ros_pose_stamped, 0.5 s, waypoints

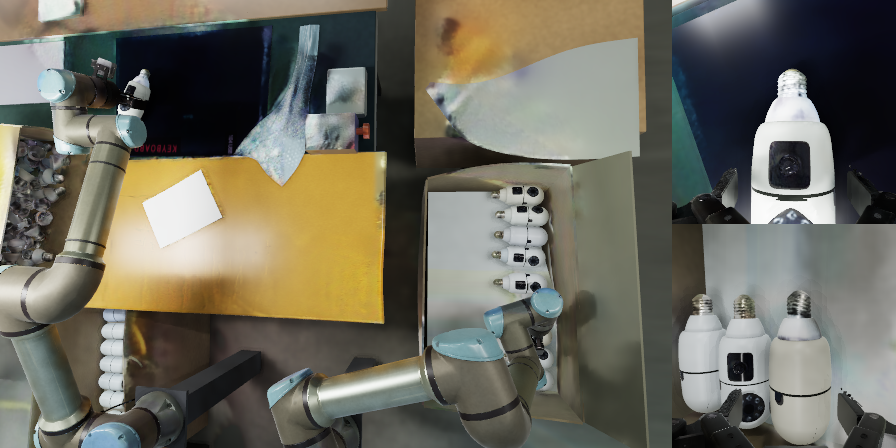R 236 -824 -322, -42 -9 -90, 91 2 -42, 79. L 922 364 39, 24 5 -97, -34 -93 -14, 88. Camera 487 -483 1192, 6 19 -98, 2 -98 -19
right_pose: {position: {x: 0.2365, y: -0.8244, z: -0.3225}, orientation: {x: -0.677, y: -0.702, z: 0.182, w: 0.124}}
right_gripper: {position: 0.0789}
left_pose: {position: {x: 0.9222, y: 0.3645, z: 0.0391}, orientation: {x: -0.976, y: 0.181, z: -0.115, w: 0.048}}
left_gripper: {position: 0.0875}

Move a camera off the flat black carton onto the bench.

right_pose: {position: {x: 0.2364, y: -0.8244, z: -0.3225}, orientation: {x: -0.677, y: -0.703, z: 0.182, w: 0.125}}
right_gripper: {position: 0.0787}
left_pose: {position: {x: 0.9243, y: 0.3654, z: 0.0246}, orientation: {x: -0.976, y: 0.181, z: -0.114, w: 0.048}}
left_gripper: {position: 0.0876}
